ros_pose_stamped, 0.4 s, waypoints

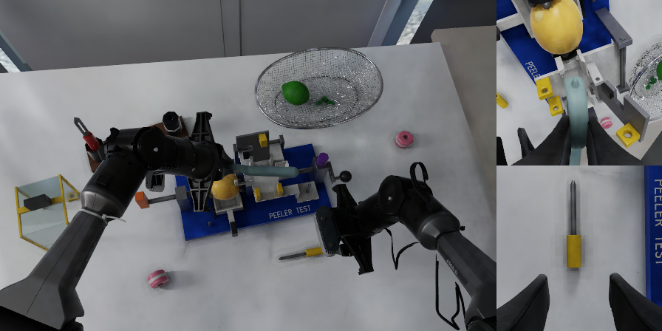R 275 -169 84, -3 35 -94, 99 14 2, 44. L 392 29 202, 21 -50 -84, 96 -8 28, 12. Camera 84 9 893, 41 -3 -91, -7 -100 0
right_pose: {position: {x: 0.2752, y: -0.1690, z: 0.0841}, orientation: {x: -0.645, y: -0.743, z: -0.125, w: 0.128}}
right_gripper: {position: 0.0441}
left_pose: {position: {x: 0.3920, y: 0.0288, z: 0.2019}, orientation: {x: 0.731, y: 0.622, z: -0.087, w: 0.268}}
left_gripper: {position: 0.0121}

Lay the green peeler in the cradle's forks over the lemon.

right_pose: {position: {x: 0.2734, y: -0.1715, z: 0.0801}, orientation: {x: -0.645, y: -0.744, z: -0.116, w: 0.128}}
right_gripper: {position: 0.0440}
left_pose: {position: {x: 0.4020, y: 0.0397, z: 0.1545}, orientation: {x: 0.639, y: 0.728, z: -0.123, w: 0.214}}
left_gripper: {position: 0.0000}
